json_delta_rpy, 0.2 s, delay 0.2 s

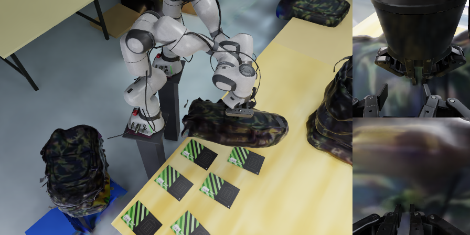R 479 -262 391, 0 5 -100, -100 -9 -1, 16. L 496 -219 435, 13 -68 -72, -99 -12 -6, 59. Camera 411 -1104 1517, -17 56 -81, 97 24 -4

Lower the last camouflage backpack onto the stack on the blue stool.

{"right": {"position": {"x": -15.4, "y": -43.6, "z": -2.9}, "rotation": {"roll": -0.1, "pitch": 0.0, "yaw": -2.6}, "grip": 0.00}, "left": {"position": {"x": 18.9, "y": 47.2, "z": 9.5}, "rotation": {"roll": 4.9, "pitch": 0.8, "yaw": 3.8}}}
